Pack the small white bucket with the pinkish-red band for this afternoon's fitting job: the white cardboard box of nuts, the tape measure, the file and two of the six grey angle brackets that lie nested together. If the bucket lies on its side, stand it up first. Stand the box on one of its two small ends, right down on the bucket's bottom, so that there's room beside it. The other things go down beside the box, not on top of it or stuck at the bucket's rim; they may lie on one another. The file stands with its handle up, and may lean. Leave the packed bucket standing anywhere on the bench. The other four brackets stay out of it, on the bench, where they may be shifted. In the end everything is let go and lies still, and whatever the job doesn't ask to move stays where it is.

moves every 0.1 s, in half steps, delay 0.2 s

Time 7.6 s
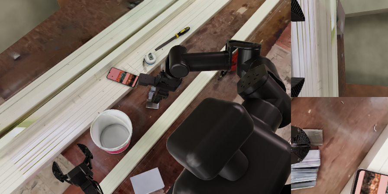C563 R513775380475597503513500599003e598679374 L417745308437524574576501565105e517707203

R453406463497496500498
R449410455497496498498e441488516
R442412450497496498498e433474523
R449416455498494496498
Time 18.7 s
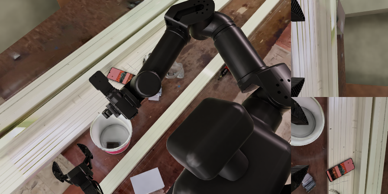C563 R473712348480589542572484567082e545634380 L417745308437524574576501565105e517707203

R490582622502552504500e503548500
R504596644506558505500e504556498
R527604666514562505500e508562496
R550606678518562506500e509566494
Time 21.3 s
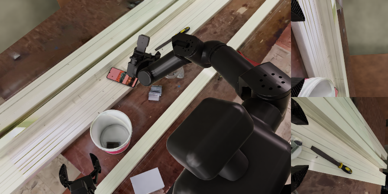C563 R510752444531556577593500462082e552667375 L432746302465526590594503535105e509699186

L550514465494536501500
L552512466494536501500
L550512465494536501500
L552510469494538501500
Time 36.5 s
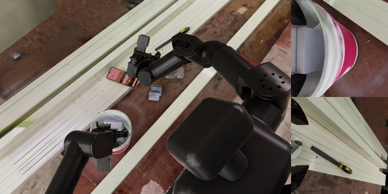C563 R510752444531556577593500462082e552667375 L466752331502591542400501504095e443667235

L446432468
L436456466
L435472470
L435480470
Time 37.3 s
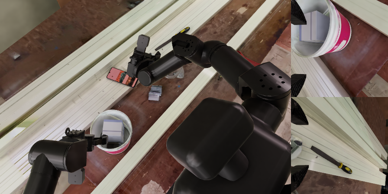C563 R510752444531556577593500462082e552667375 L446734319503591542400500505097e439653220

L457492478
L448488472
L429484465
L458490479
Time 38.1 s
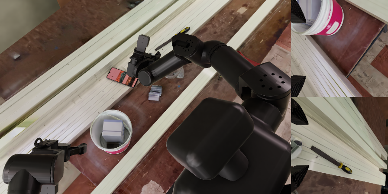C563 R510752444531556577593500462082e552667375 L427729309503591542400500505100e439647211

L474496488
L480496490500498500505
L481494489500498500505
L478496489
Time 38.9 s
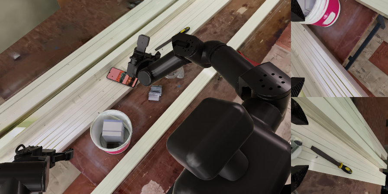C563 R510752444531556577593500462082e552667375 L417726304502591542400500504105e439645207

L486498495
L491500496
L495500496
hold
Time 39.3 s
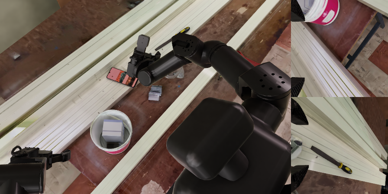C563 R510752444531556577593500462082e552667375 L415726303502591542400500504105e439644206

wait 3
R502512501
R503522502501500498500
R503518500
R501518498
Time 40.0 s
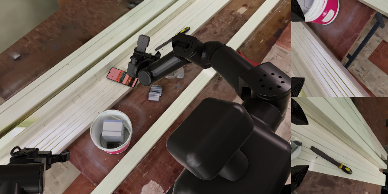C563 R510753444531556577593500462082e552668375 L415726302502591542400500504105e439644206

R502520501
R503524500503500500500
R501522498
R501520498
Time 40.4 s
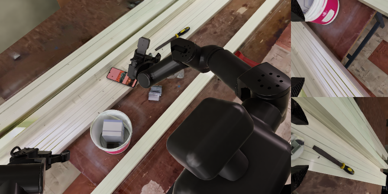C563 R511757445531555577593500463082e550671372 L414726302502591542400500504105e439644206

R501516498e488506489
R501514498
R496510502
R500510503
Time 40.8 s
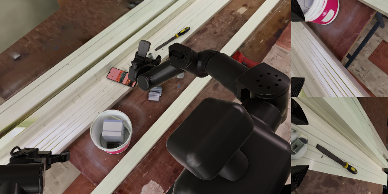C563 R511761444532555577593500462082e549675369 L414726302502591542400500504105e439644206

R501512498
R500510497
R500510497
R500510497
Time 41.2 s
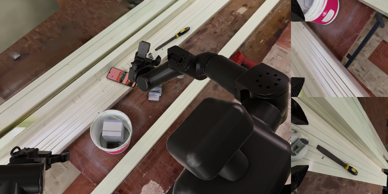C563 R511763445531554578593500462082e548676367 L414726302502591542400500504105e439644206

R498510499
R498510499
R500510497
R500510497
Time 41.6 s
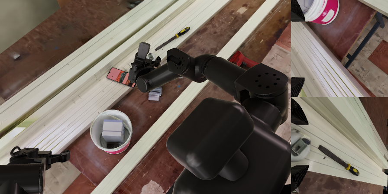C563 R511765445531554578593500463082e547678365 L414726302502591542400500504105e439644206

R500510497
R498508499
R498508499
R500508497
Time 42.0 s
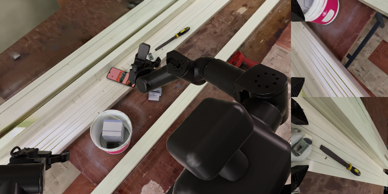C563 R511766445531554578593500463082e546679363 L414726302502591542400500504105e439644206

R501508498
R500506497500500500467
R498502499500500500467
R498502499500500500475
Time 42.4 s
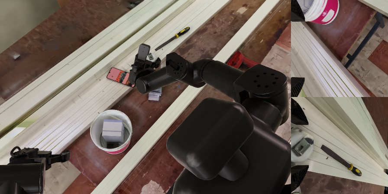C563 R511767445531554578593500462079e546681362 L414726302502591542400500504105e439644206

R498502499500500500481
R500500497497500500481
R500502497497500500481
hold
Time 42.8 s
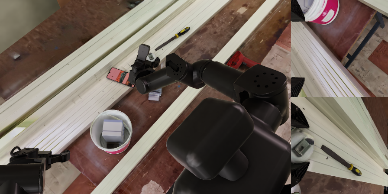C563 R511767445532554578593500462069e545681361 L414726302502591542400500504105e439644206

hold
hold
hold
hold
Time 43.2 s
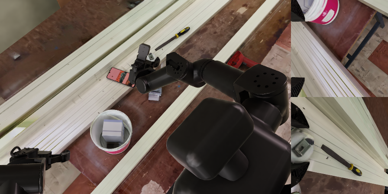C563 R512767445532555578593500462069e546679363 L414726302502591542400500504105e439644206

R498474496
R496446495497498500490
R489412495489494505490
R486396485482494507490
R481388476474492508490
R476390465467488511490
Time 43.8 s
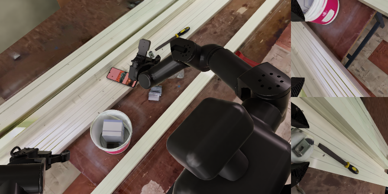C563 R512757442530560574593498464069e553668375 L414726302502591542400500504105e439644206

R474388464466490512490
R476388462465490511490e561394532
R474390464467490511490e553402522
R477386471470490510490
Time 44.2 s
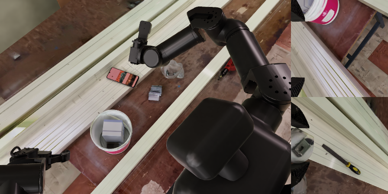C563 R508737433522578558596494471069e566647387 L414726302502591542400500504105e439644206

R483406473473492510490
R484420481478494509490
R492456491489496505490
R495480504
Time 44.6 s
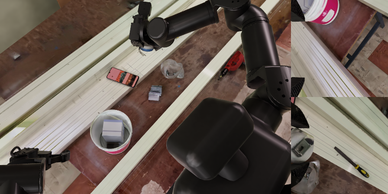C563 R505719426514591540598494479069e575633390 L414726302502591542400500504105e439644206

R500498503
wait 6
R483504485e488504499
R442518437495494504490e456514495
R390540365487488508490e418532487
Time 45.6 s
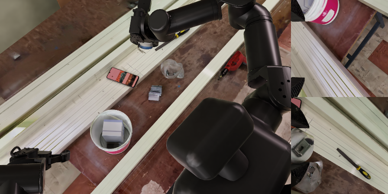C563 R504715425512592538598495480069e575632389 L414726302502591542400500504105e439644206

R360558291478484509490e386552473
R359570226468482509490e370574454
R420546318476488505490e422550468
R439540299472490504490e428556457
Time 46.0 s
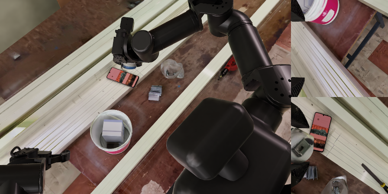C563 R481723394504596529599499487069e560638386 L414726302502591542400500504105e439644206

R435534240464494506490e410574434
R458526290470488503490e433556449
R482512325473494500490e452550450
R485502321470500500490e453550443
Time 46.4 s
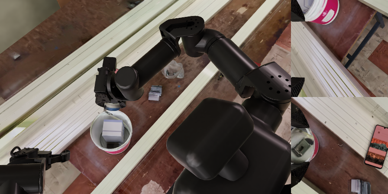C563 R467731349499600509600501495069e542651375 L414726302502591542400500504105e439644206

R493500334471494499490e461542449
R499498437488500499490e485518479
R498500489
hold
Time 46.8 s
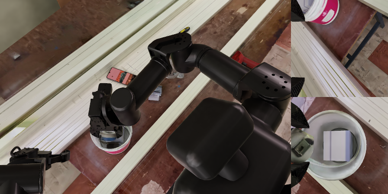C563 R465732320500600492600500496069e534659367 L414726302502591542400500504105e439644206

hold
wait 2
R500510497
R501522496
R504530495
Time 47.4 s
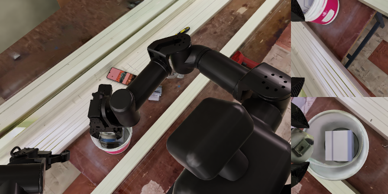C563 R465732319500600491600500495069e534660366 L414726302502591542400500504105e439644206

R504532498e509530492
R503532500e510530493
R505532496
R503530500
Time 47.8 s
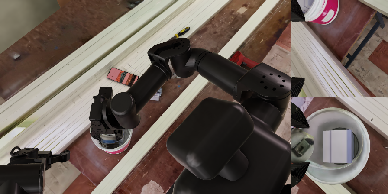C563 R465738319499600492600500495069e535663365 L414726302502591542400500504105e439644206

R503532500
R503532500
R503526500
R502526501
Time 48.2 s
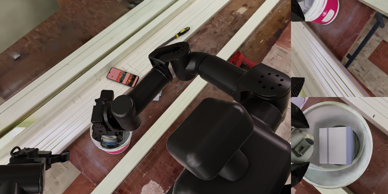C563 R465744319499600491600500495069e536667364 L414726302502591542400500504105e439644206

R502528501
R503532500e509524492
R503532500e510526490
R504532498
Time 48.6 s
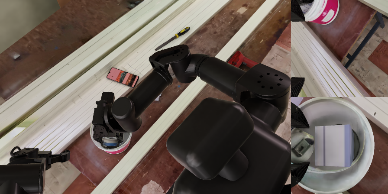C563 R465749319499600492600500495069e536670362 L414726302502591542400500504105e439644206

R501528498
R502526501
R503524500
R503516500
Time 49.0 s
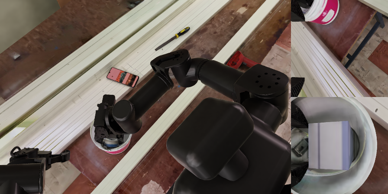C563 R465755319499600491600500495069e537673361 L414726302502591542400500504105e439644206

R501514498
R500516500
R502518501
R503516500
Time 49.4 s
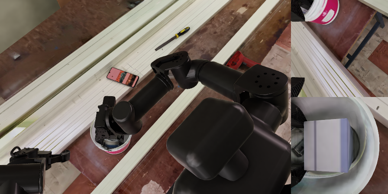C563 R465758319499600491600500495069e538675360 L414726302502591542400500504105e439644206

R503516500
R501514498
R501512498
R501512498e508514493
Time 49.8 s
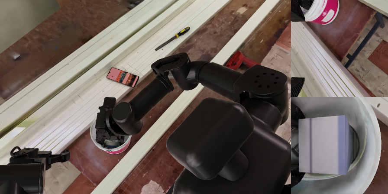C563 R465761320500600491600500495069e538676359 L414726302502591542400500504105e439644206

R501510498e508514493
R502510497
R501508498
R501508498
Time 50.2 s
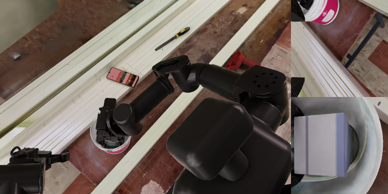C563 R465764320500600492600500495069e539678358 L414726302502591542400500504105e439644206

R501508498
R501508498
R501510498
R501510498
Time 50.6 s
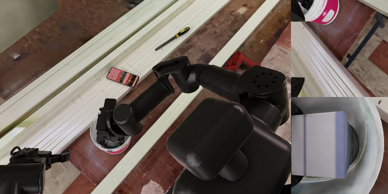C563 R465765320500600491600500495069e539679358 L414726302502591542400500504105e439644206

R501510498
R501508498
R501508498
R501506498
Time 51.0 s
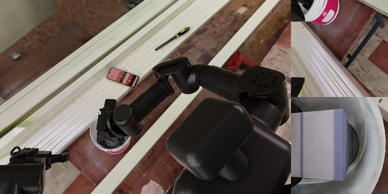C563 R465767320500600491600500495069e539679357 L414726302502591542400500504105e439644206

hold
hold
hold
R501500498500498500514
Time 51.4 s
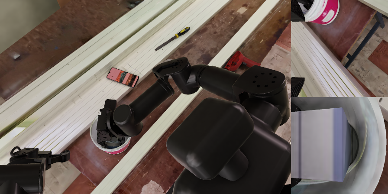C563 R465767320500600491600500495069e539679357 L414726302502591542400500504105e439644206

R501500498500498500506
hold
hold
hold
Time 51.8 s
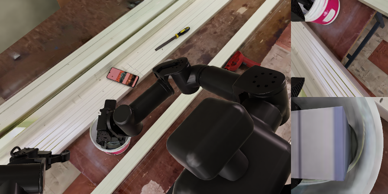C563 R465767320499600491600500496074e539679357 L414726302502591542400500504105e439644206

hold
R501472498
R501444498
R494412501
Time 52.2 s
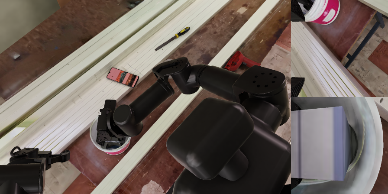C563 R466767320500600491600500496074e539679357 L414726302502591542400500504105e439644206

R493394502
R493390510
R498396513
R513420539502506504500
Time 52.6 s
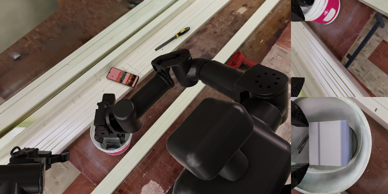C563 R466749320501600491600499497074e538672362 L414726302502591542400500504105e439644206

R525442561504508505500e530450554
R524470555503506502505e528460543
R513484539504502501505
R514496528503502500500
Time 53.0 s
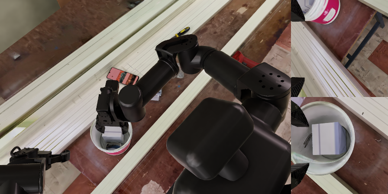C563 R470735327499600492600501493075e542665370 L414726302502591542400500504105e439644206

R514496528502504501500
R514494528
R512494528502504501500
R512494528
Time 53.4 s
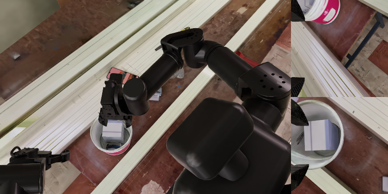C563 R473734333499600494600501492079e546662374 L414726302502591542400500504105e439644206

R509494524502504501500
R509494524
R509494524503502502500
R512494528
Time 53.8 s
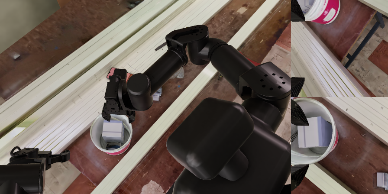C563 R476733338499600494600501490079e550661377 L414726302502591542400500504105e439644206

R512494528502504501500
R513494529
R512492528502504501500e519484514
R512494528e519484514
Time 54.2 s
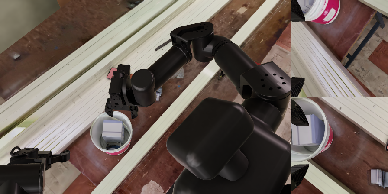C563 R479733343498600496599502489079e554660379 L414726302502591542400500504105e439644206

R509494524503504502500
R512496524503504502505
R511496525502502501505
R512496531
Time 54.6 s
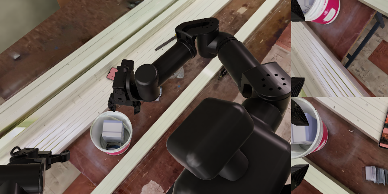C563 R482732347497600497599502487079e558658382 L414726302502591542400500504105e439644206

R512494528502504501500
R511494525
R508494523
R506494522502502504500
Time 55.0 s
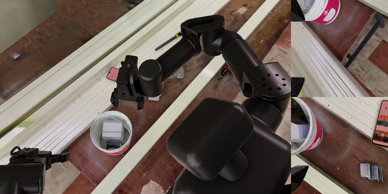C563 R485731352497600498599502486083e562657384 L414726302502591542400500504105e439644206

R506494519
R507496518502504501500
R502496514
R502496511
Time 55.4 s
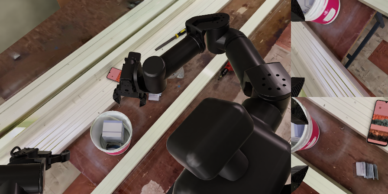C563 R487730356496600499599504485083e565656385 L414726302502591542400500504105e439644206

R502496514
R504496515
R503496512
R502496511
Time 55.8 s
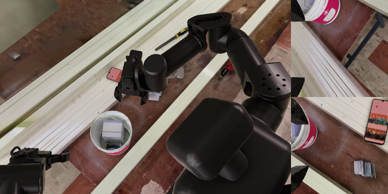C563 R488730358496600499599504484083e567655385 L414726302502591542400500504105e439644206

R502496511502502501500
R502496511
R501496508
R503496510
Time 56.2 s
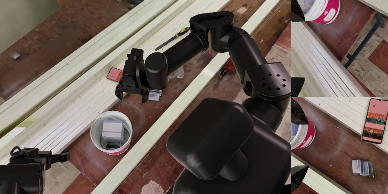C563 R489730360496600499599504484083e569655386 L414726302502591542400500504105e439644206

R502496511
R502496511
R500496510502504501500
R500498510
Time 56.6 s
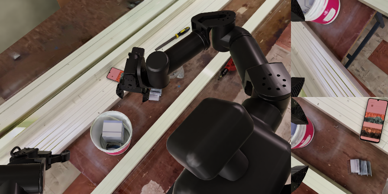C563 R490730361496600500599504484083e570654386 L414726302502591542400500504105e439644206

R501498508
R503498510
R501496508
R500498507
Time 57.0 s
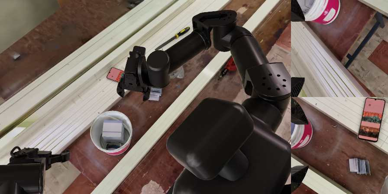C563 R490729362496600500598504482083e571654387 L414726302502591542400500504105e439644206

R496498505
R498498503
R498498503
R498498503
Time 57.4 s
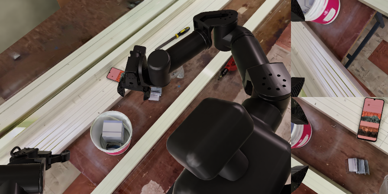C563 R490729363496600500598504482083e571654387 L414726302502591542400500504105e439644206

R498498503
R498498503
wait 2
R493500510500502503500e503504500
R476502532500508510500e508512499
R458510568503518517500e516526495
R451516608506526522500e523538492
R459524644508532526500e533546489
R484534681511540525500e542550486
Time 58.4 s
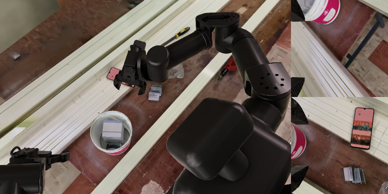C563 R483730373486599503596514474083e574658386 L414726302502591542400500504105e439644206

R523548713515546521500e547552483
R571562731517548515500e553550479
R624572737520550507500e559546477
R673578728522550501500e561540475
